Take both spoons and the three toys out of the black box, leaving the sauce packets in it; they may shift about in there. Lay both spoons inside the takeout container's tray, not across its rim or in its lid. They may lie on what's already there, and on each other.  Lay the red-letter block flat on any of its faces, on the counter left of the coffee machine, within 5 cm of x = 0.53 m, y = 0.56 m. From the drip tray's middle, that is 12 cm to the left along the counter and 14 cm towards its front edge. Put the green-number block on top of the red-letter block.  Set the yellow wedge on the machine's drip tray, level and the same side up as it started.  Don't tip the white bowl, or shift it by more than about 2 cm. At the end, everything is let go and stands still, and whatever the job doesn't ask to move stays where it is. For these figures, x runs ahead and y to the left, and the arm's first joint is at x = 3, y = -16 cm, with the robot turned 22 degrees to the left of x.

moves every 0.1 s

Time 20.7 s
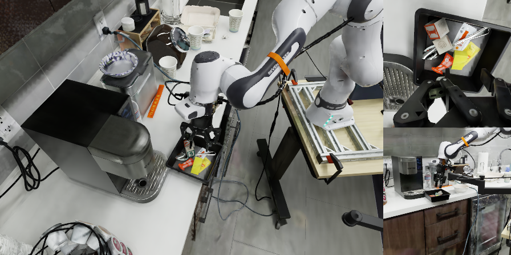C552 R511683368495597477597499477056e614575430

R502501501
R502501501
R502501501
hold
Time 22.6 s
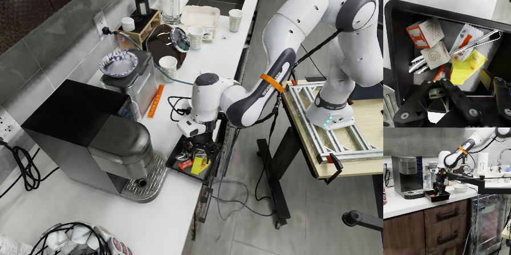C552 R512700364496597478597499477056e608581427

R492510496
R492508497
R492507497
R492507498
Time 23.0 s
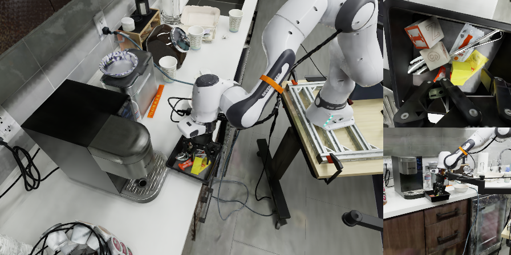C552 R512700364495597478597499477056e607581427

R492507498
R493506498
R494504497
R495502497
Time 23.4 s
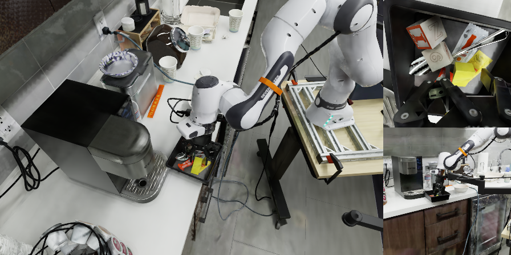C552 R511702364494597478597500476056e607582426

R496501498
R498501499
hold
hold
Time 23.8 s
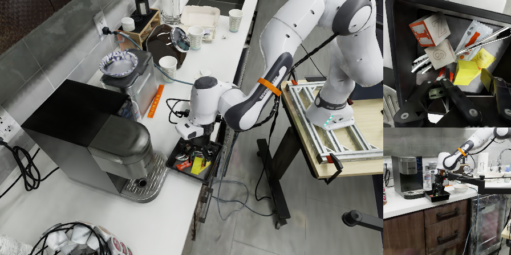C552 R510702363494597477597500476056e606583426

R502501501
R502501501
R502501501
R502501501
R502501501
R502501501
R502500501
R502500501
R502500501
R502500501
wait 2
R501500501500501499460
R501500501500501499460
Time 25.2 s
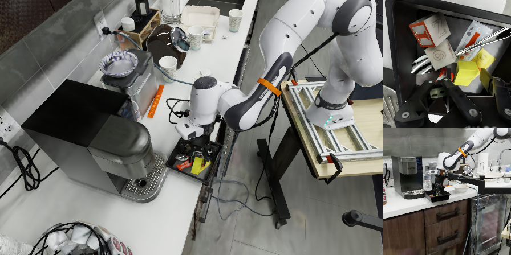C552 R510702363494597477597500476048e606583426

R501501501500500499460
R503501500500500499460
R503502499500500500467
R503502499500500500470
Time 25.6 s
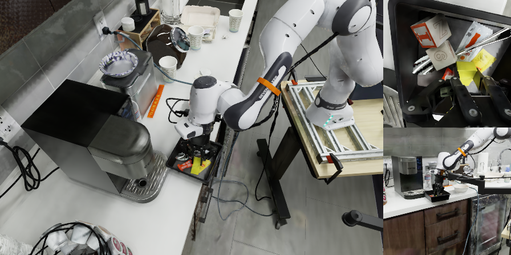C552 R510702364494597478597500476030e606583426

R503502499500500500470
R503502499500500500470
R503502499
R503502499
R503502499
R502502499
R502492499
R502483499
R499460500
R495438500
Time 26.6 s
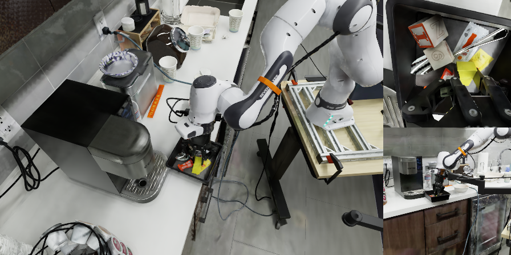C552 R511699364496598478597498476030e607582426

R480433500499511501490
R468437501499522502490
R454456503499533502490
R445474505500539502490
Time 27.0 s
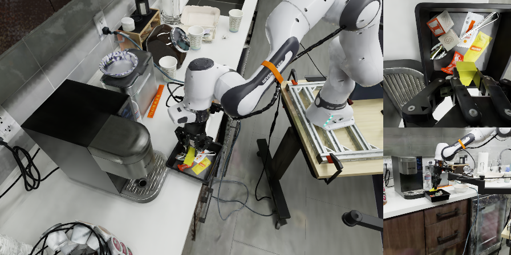C552 R503684365491598480589499455030e609580426

R439487503500541502490
R434493500500542502490
R437497497499539502490
R442498495499535502490
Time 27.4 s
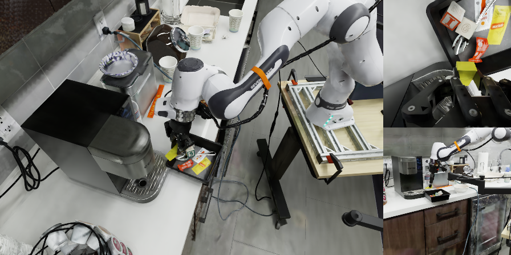C552 R489684367484598486563499422030e604586422

R447502493499524502490
R450505491499515503490
R454509489499508503490
R457512488500504503490
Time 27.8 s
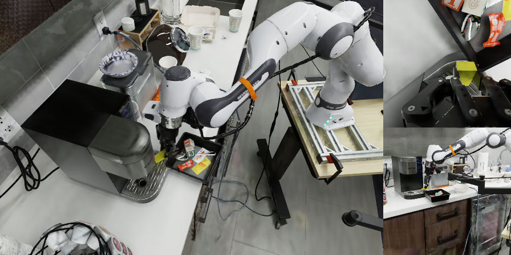C552 R478688366482598489549499413030e598596418

R466511490500502503490
R474508492
R482504494
R488502497
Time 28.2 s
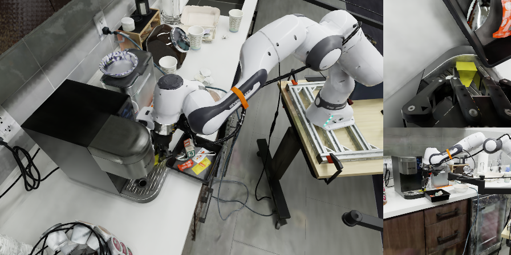C552 R473693364481598489548500412030e594603416

R492501498
R493501499
R493501499
R493501499
R493501499
R493501499
R493501499499500501516
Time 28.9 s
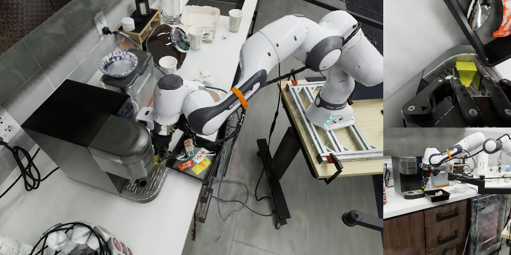C552 R473693364481598489548500412030e594604416

R493502499499500501516
R493502499499500501516
R493499499499500502510
R492493498
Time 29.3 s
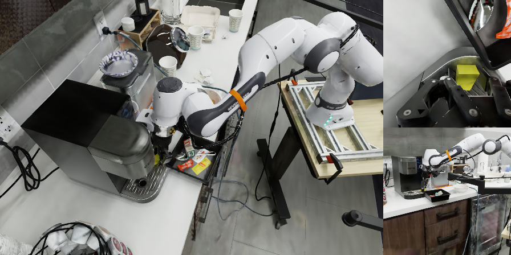C552 R473695364481598490548500412046e593605415

R494492498
R496493499
R498496499
hold
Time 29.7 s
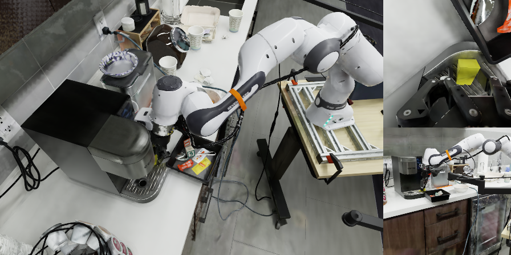C552 R471693363479597489548500412046e593605415

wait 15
R501498500
R501498501
R501498501
hold
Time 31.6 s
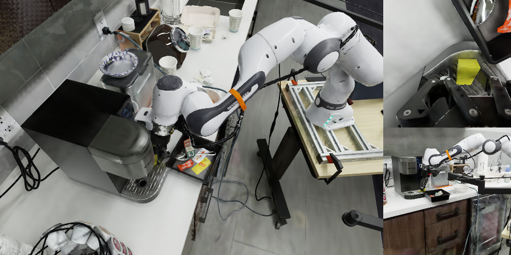C552 R471693364479597489548500412046e593605415

hold
hold
hold
hold
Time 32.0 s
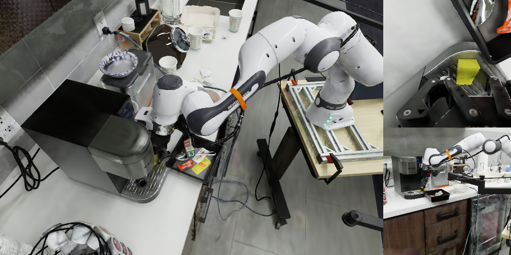C552 R471693364479597489548500412046e594604416

hold
R504491501
R507481503
R521463512
R534450521
R551458530502494498508
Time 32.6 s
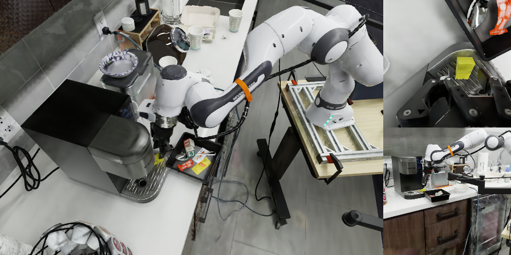C552 R475684367479597489549500413047e598596418

R563471536503487497508
R564491534504475495506
R561504529506465494500
R554511525506459494500
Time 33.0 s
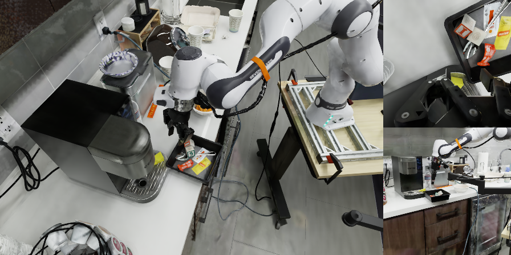C552 R491679376486598489569502428054e607582425

R548512521507457494500
R541510518506461494500
R534506516506466495500
R524502512505474497500
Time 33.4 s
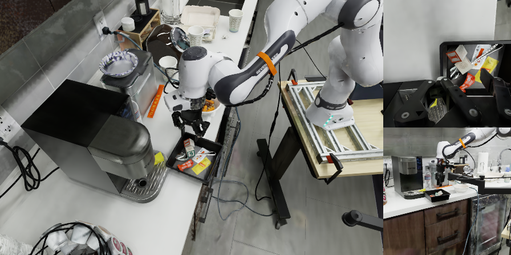C552 R503683381496599490591500459054e611578428

R517500510505481498500
R509498507504489499500
R503497506503494500500
R499497505503497500500
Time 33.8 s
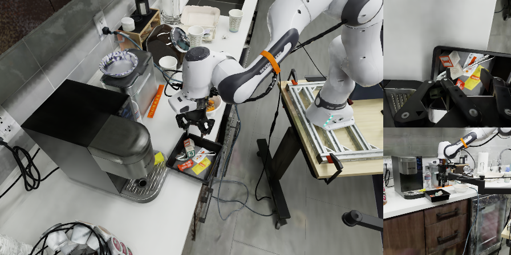C552 R507684382498600491596499470054e613576429

R498497505503498500500
R497497504
R497497504
R496497503
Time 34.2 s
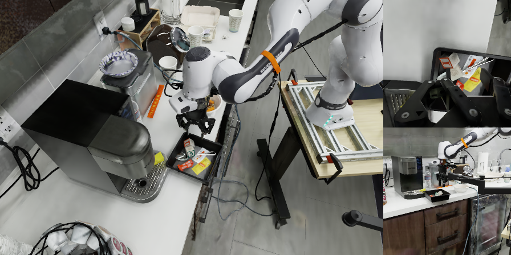C552 R508684383498600493596499472054e613576430

R496497501
R496498500
R496499498
R497500498
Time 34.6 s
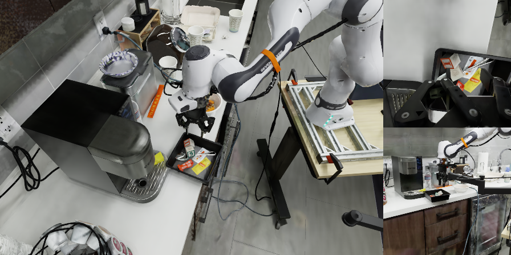C552 R507683384498600494596500473054e613576430

R497501498
R498502498
R498503499
R498503499
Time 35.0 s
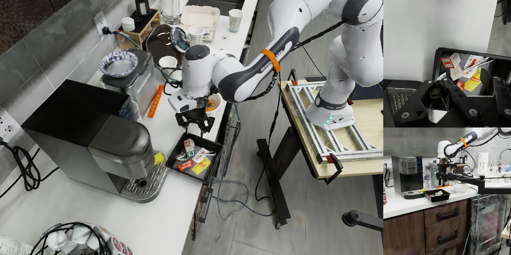C552 R507682384498600494596500472054e613576430

R498503499
R498502499
hold
hold
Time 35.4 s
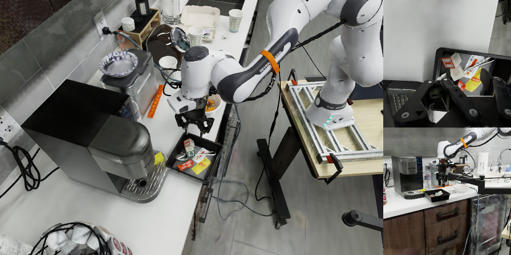C552 R507683383499600494596500472054e612577430

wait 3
R499508498
R498516497
R497525495
R495530494499501501500
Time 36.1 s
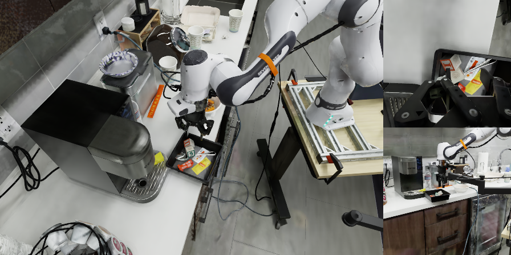C552 R507687383500600494596498472054e610578429

R494530495
R496529497
R500522497
R504517497
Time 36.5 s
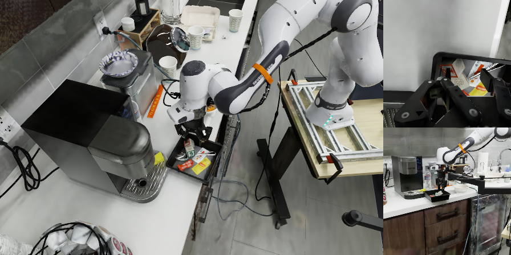C552 R506695382500600493596498471054e607581428

R510511496
R514508495
R519507495
R524509496
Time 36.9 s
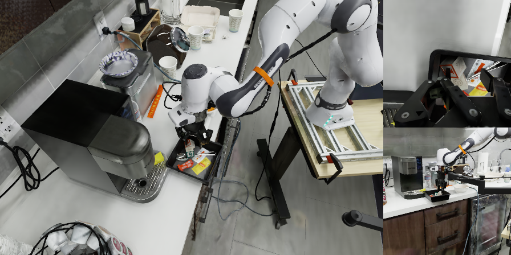C552 R507697380499600493596499471054e607581428

R526509497
R527510498
R524509500
R519507501
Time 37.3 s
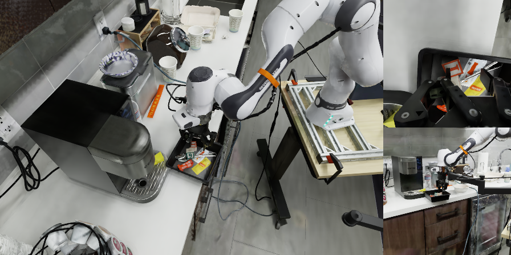C552 R510698379498600493596499471054e609580428

R515497504
R512487505
R501476509498494501500
R490465514496488501500
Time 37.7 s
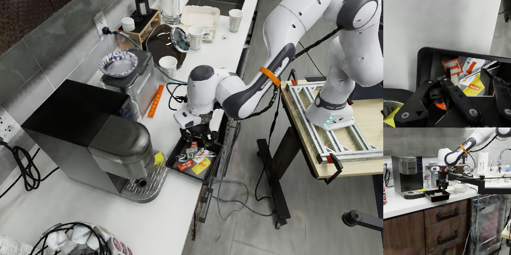C552 R510695379498600493596500473054e609579428

R487466515495486501500
R486471514495488500500
R494482507496491500500
R500491501496494499500
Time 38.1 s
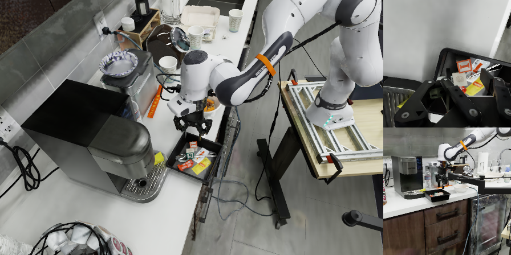C552 R505688384497600491598501482054e610578431

R504496496497496499500
R506497496497497499500
R505497497497497499500
R505497498497498499500
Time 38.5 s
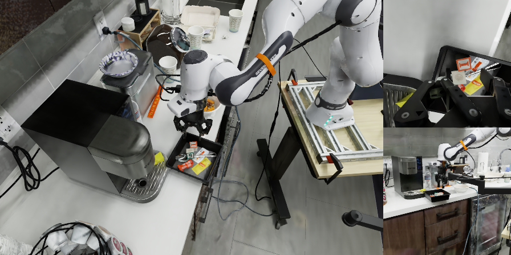C552 R505687383498599490599501484054e610578431

R504497499498498499500
R503498501
R503498501
R502498501
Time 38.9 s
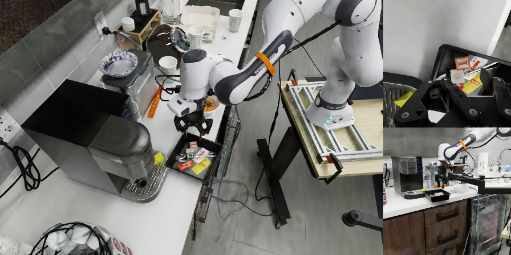C552 R506687383499599488599500486054e610578431

R502498501
R502499501
R502500501
R502501501
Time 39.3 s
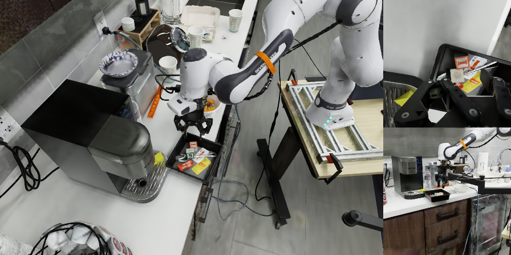C552 R506687383499599488599500486054e610578431

R502501501
R501501501
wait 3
R497508498499499500500
R494516495499498500500
R494527493
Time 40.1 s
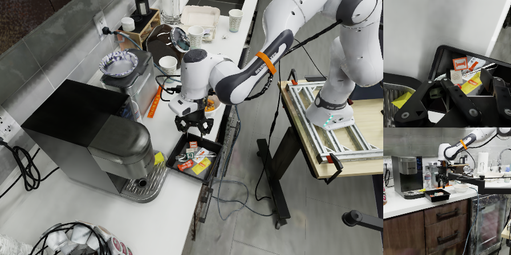C552 R507688383500599488599499487054e610578431

R492536491
R492537491
R493535491
R495528492
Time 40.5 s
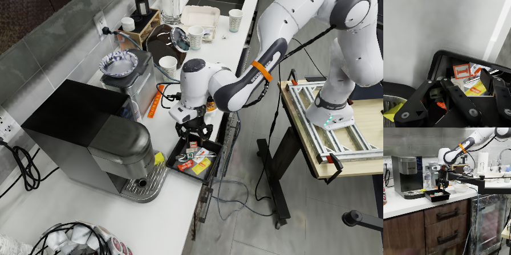C552 R507697382501599488599498487054e607581431

R496523493
R495515494
R494510495
R493507495
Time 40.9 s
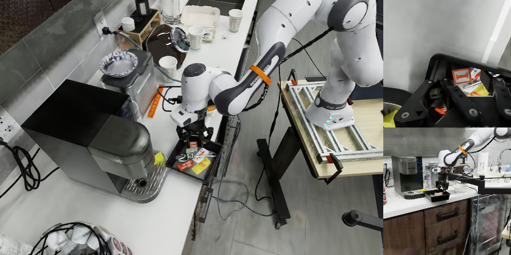C552 R508700382501599487599498487054e606582430

R493506495
R493507495
R494507496
R495505497
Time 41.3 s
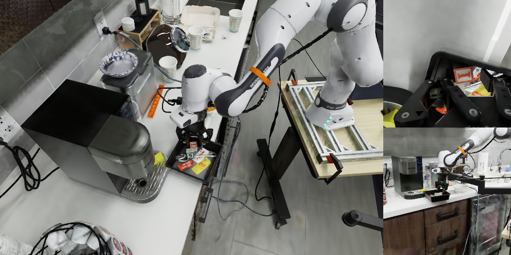C552 R507701381500599487599499487054e606582430

R496503499
R496500500
R496499500
R497498500
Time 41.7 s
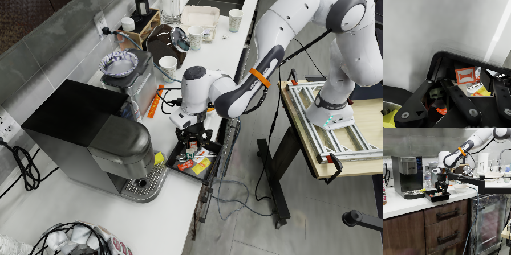C552 R506701381499599487599500488054e605583430

hold
hold
hold
R501501500500501500460
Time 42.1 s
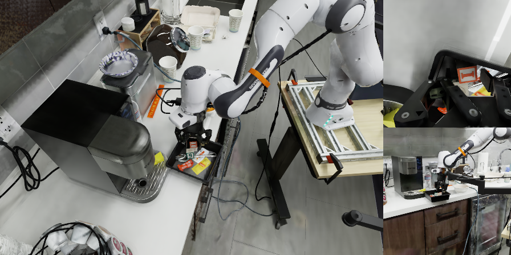C552 R506701380499599487599500488053e605583430

R501501501500501500460
R501500501500501500460
R501500501500501500460
R501500501500501500468
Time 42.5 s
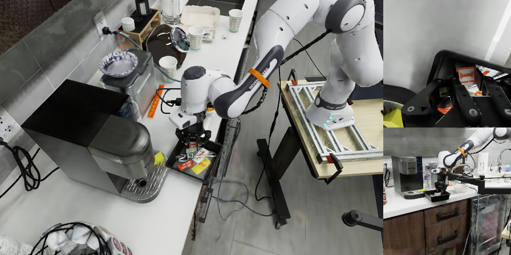C552 R506701380499599487599500488032e605583430

R501500501500501500468
R501500501500501500468
hold
R502491500
R503481500
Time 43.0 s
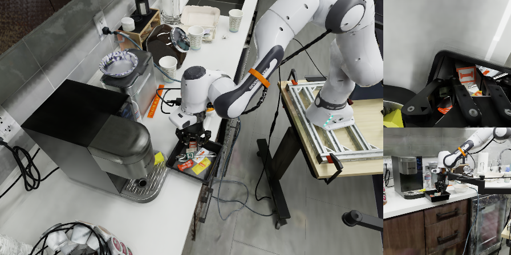C552 R506701380498599487599500487032e605583430

R505458495
R507437490
R506437472499512500490
R504446456497525501490
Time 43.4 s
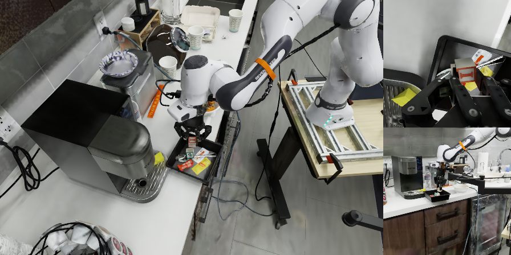C552 R505688376496599487598502481032e609579429

R502467439496535501490
R499485429495540501490
R493495426495542502490
R486499425495543503490
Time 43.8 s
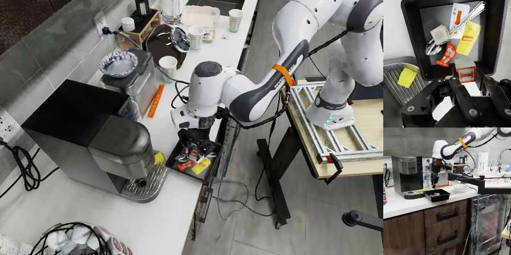C552 R506681355489598485583501444032e612579422

R480503428495544503490
R475504431495545504490
R467507428497532503490
R461509424498519502490
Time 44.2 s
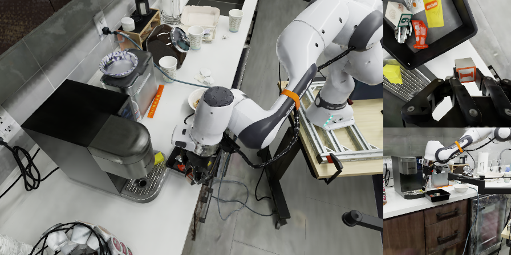C552 R503681334481597487554500416032e609587410

R458514429499509501490
R456519438500504501490
R463517459
R468521470
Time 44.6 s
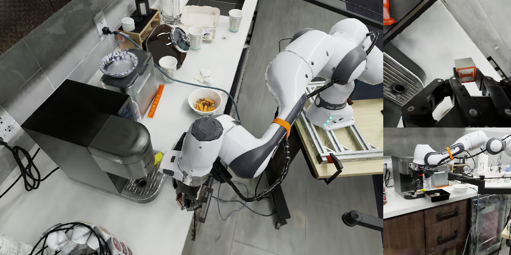C552 R495687317480597488550499414032e602606399

R474523478
R483528487
R489532492
R494527497
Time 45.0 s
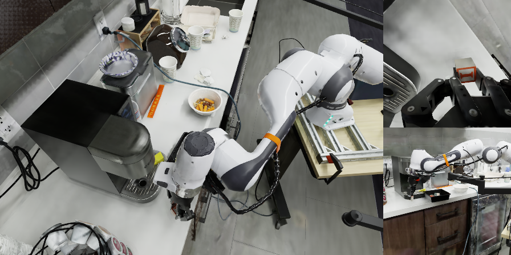C552 R491696314480597488550499413032e599619396

R496519499
R497512500
R498508501
R499505501
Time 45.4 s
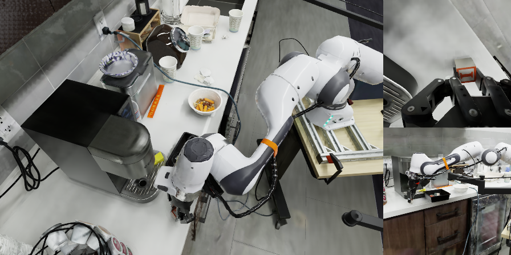C552 R491701313480597487550499413032e598622395

R500503502
R500501502
R500500502
R500500502
R500500502
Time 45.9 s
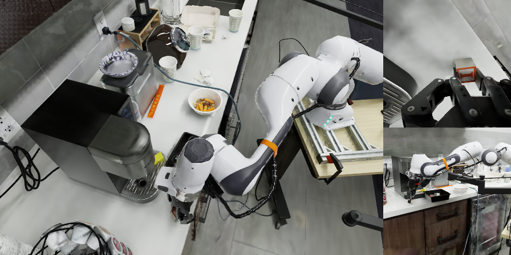C552 R491701313479597487550499413032e598622395

R500500502501500500516
R501500502501500500516
R501500502501500500516
R501499502501500500510
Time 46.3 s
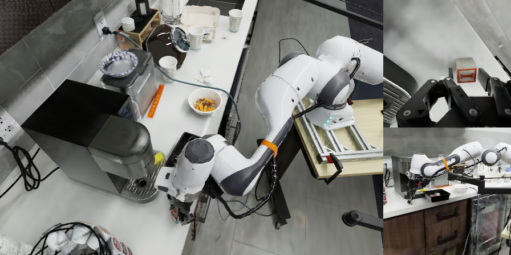C552 R490702314479597488550500413047e598622395

hold
R501498500
R501498500
R501498500
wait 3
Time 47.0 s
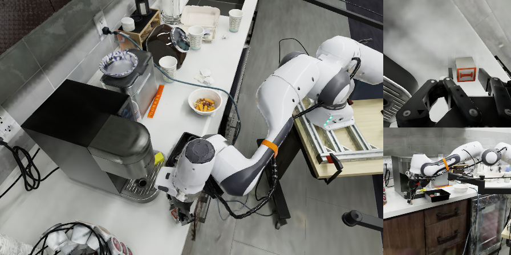C552 R490701314479597488550500413048e598621395

R501501501
R501501501
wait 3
R502490502
R504480503
R509458510
R514440516
R525444537506490495500
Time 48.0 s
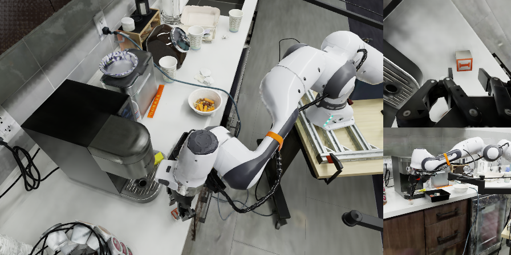C552 R492691316478597489550501413048e600613397

R535454557513480491500
R538476574518471488508
R537492580519467487508
R529503568520464486506
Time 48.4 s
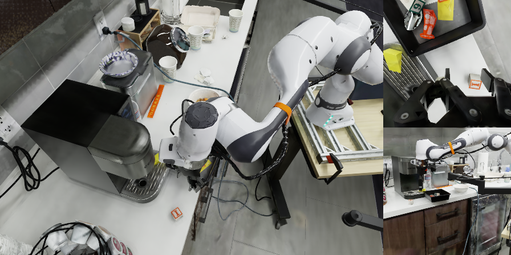C552 R500681337490599504569510429056e603598404

R521507553521461486500
R513507539521460486500
R506507532520459486500
R498507528519460486500
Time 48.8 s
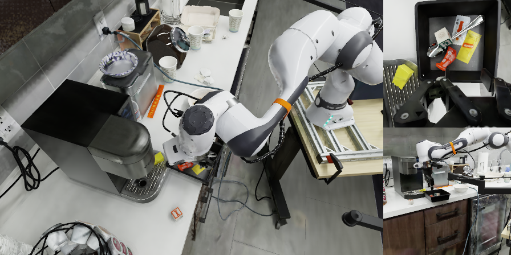C552 R507682355499596527592512462056e604596405

R492509527519461486500
R489511522516466487500
R488512517514470489500
R488511509510477491500
